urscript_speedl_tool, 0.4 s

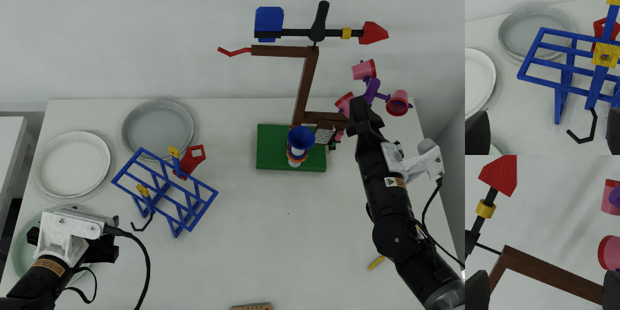R 218 571 399, -5 10 99, 47 88 -6, 67. L -241 677 260, 16 54 83, 97 5 -22, 68. Camera 912, 0 87 50, 100 0 0

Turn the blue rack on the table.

speedl(in_tool([-0.013, 0.094, -0.110, -0.03, -0.24, -0.64]), a=5) # right
rq_move(18) # right
speedl(in_tool([0.085, 0.062, 0.076, -0.26, -0.20, 0.09]), a=5) # left
rq_move(109) # left
